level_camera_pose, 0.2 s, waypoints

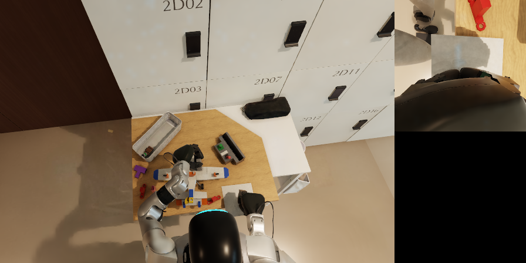R 173 1067 234, -36 92 14, -13 -20 97, 0, tips -27 81 126, -24 86 121, -56 43 54. L 10 971 385, 64 77 3, -3 -2 100, 14, tips 6 71 129, 1 89 129, 43 42 58. Camera 1115, 0 88 47, 100 0 0
R543767308464592514487480597000t500500500i500500500m500500500 L502743346564577503497498600014t500500500i500500500m500500500

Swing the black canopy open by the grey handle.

R543767308464592514487481597000i500501500 L504743346564576501499499600000i500501500
